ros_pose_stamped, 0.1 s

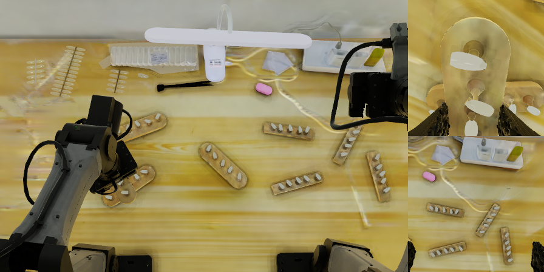R 278 -271 308, 46 0 -89, 1 -100 0, 94. L 196 206 55, -1 0 -100, 51 -86 -1, 39. Camera 1 22 967, 30 0 -96, -1 -100 0
right_pose: {position: {x: 0.2778, y: -0.2712, z: 0.3077}, orientation: {x: 0.971, y: 0.003, z: 0.237, w: 0.002}}
right_gripper: {position: 0.0940}
left_pose: {position: {x: 0.1965, y: 0.2061, z: 0.0547}, orientation: {x: -0.964, y: -0.267, z: 0.007, w: 0.003}}
left_gripper: {position: 0.0388}

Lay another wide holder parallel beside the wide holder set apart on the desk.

right_pose: {position: {x: 0.2777, y: -0.2712, z: 0.3078}, orientation: {x: 0.971, y: 0.003, z: 0.237, w: 0.002}}
left_pose: {position: {x: 0.1901, y: 0.1770, z: 0.0600}, orientation: {x: -0.950, y: -0.312, z: 0.007, w: -0.002}}
left_gripper: {position: 0.0285}
